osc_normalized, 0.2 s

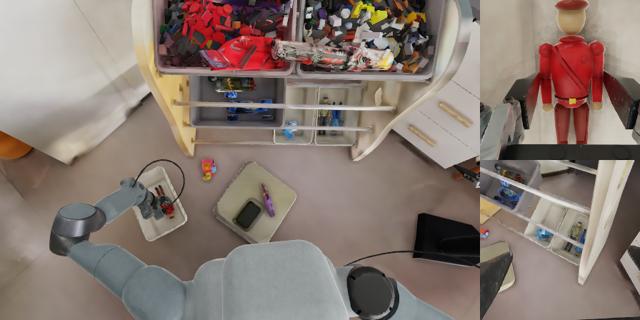R 295 -578 689, 72 37 -59, 47 -88 1, 101. L 331 373 33, -6 -23 -97, -39 90 -19, 56. Camera 102 48 1452, 29 -3 -96, -9 -100 0

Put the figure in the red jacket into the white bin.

[0.000, 0.000, 0.000, 0.000, 0.000, 0.000, -1.00, 0.002, 0.000, -0.006, -0.007, -0.006, -0.007, -0.39]
